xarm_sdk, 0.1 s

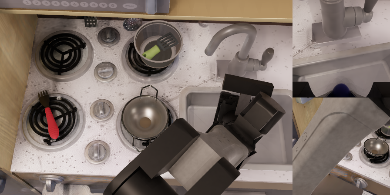R 382 -300 -35, 68 -13 -72, -18 -98 1, 33. Camera 70 -128 798, 41 2 -91, 5 -100 0
arm.set_servo_cartesian([382.0, -299.9, -35.0, 179.5, -44.0, -9.9])
arm.set_gripper_position(376)

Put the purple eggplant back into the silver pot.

arm.set_servo_cartesian([348.4, -245.9, 26.6, 179.6, -41.9, -11.6])
arm.set_gripper_position(0)
